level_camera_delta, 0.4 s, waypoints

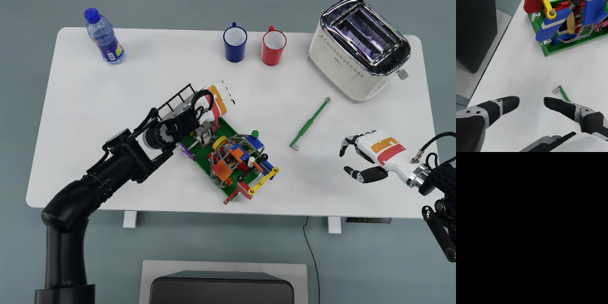R 270 798 219, -55 84 0, -34 -22 91, 25, tips -8 108 204, -9 157 207, -16 119 145, -37 123 145, -55 128 144. L -34 885 388, -11 96 26, 80 -8 60, 19, tips -16 125 183, -11 172 183, 1 134 131, 21 141 129, 39 150 128. Camera 1023, 0 96 29, 100 0 0

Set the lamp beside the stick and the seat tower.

R500500500500500500506t500500500m500500500 L500511499500500500481t500500500
